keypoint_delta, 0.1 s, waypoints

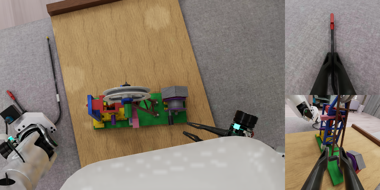R 101 641 56, -90 16 40, 35 -25 90, 15. L -301 779 105, -48 67 57, 77 1 64, 4. Camera 781, 0 98 20, 100 0 0

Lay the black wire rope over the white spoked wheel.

R477506500496500483493492491 L501499501495501496502501502
